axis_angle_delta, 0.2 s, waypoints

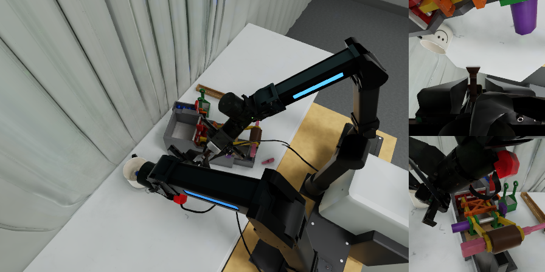R 382 138 188, 27 74 -62, -95 11 -28, 28. L 381 158 218, 6 -83 -55, -95 12 -29, 10. Camera 192 420 874, 30 -42 -86, -83 -56 -1

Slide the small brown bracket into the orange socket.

right position: 0.4 0.4 0.1; rotation: 0.26 -0.90 -0.35 1.0; gripper: 2.8
left gripper: 0.0
